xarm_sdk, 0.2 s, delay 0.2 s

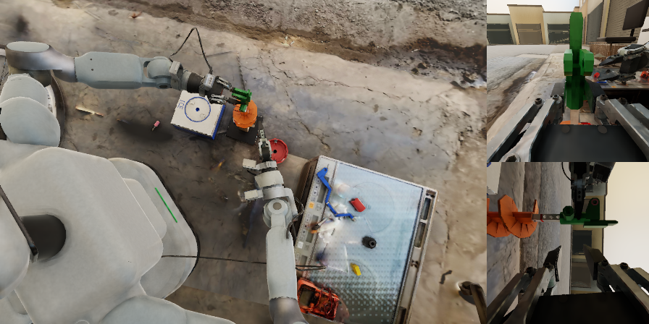R 483 21 384, 42 91 -8, -1 9 100, 34. L 489 123 393, 61 -79 0, -79 -61 0, 26. Camera 319 -126 1253, 6 9 -99, 83 -56 0
right.set_servo_cartesian([483.1, 20.5, 383.8, 94.6, 2.8, 155.6])
right.set_gripper_position(283)
left.set_servo_cartesian([489.0, 123.5, 393.3, 32.7, -89.7, 94.7])
left.set_gripper_position(218)

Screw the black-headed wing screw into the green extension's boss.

right.set_servo_cartesian([483.1, 20.4, 383.6, 94.6, 2.8, 155.6])
right.set_gripper_position(288)
left.set_servo_cartesian([488.6, 123.0, 382.9, 48.2, -89.6, 79.2])
left.set_gripper_position(0)
